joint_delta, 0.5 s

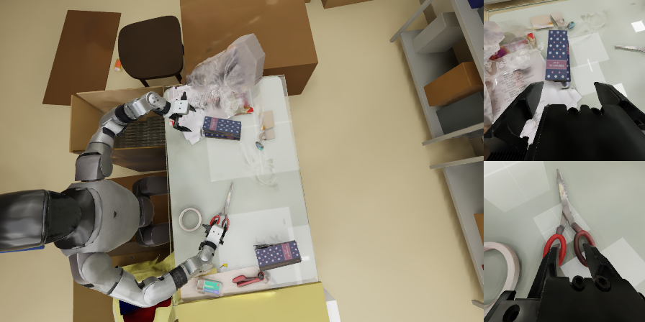R joints -48 -43 67 35 49 6 30, 322 -98 11, 34 61 -72, 85 -52 -4, 37. L joints -3 64 30 -8 -24 66 -51, 261 329 158, 61 -19 -77, -28 -96 1, 81. Camera 428 -10 933, 2 19 -98, 99 -12 0

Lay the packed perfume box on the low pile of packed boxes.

R489346473281557601472520 L500500500500500500500501
